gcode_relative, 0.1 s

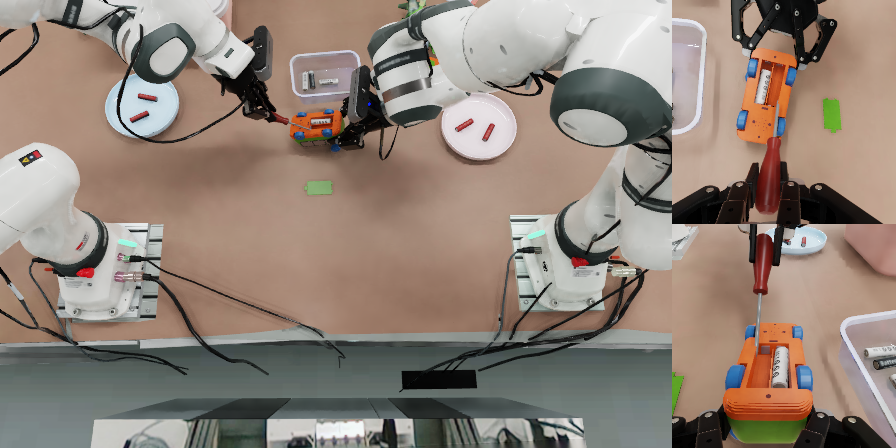R 286 -9 54, 9 73 -68, 99 -12 0, 61. L 293 134 125, -18 -40 -90, -98 -3 20, 23. Camera -242 -14 1030, 28 0 -96, -2 -100 -1

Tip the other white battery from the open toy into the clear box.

T1 G91 G1 X0.0 Y0.0 Z0.4 A0.0 B0.0 C0.0 S21.2
T2 G91 G1 X-0.6 Y0.2 Z2.2 A0.9 B0.0 C-0.1 S0.3
